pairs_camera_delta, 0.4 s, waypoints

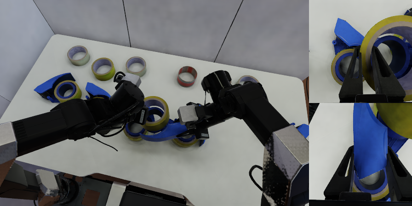R 75 81 575, -70 41 59, -19 -89 41, 38. L -44 10 579, 37 -17 91, 90 29 -32, 15. Camera 690, 0 -42 -91

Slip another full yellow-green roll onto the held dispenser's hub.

R: position x=+0 y=+0 z=+0 rotation rx=+0.2 ry=-0.2 rz=-0.1 grip=-38 | L: position x=+4 y=+6 z=+8 rotation rx=+1.9 ry=-2.9 rz=+1.3 grip=-15
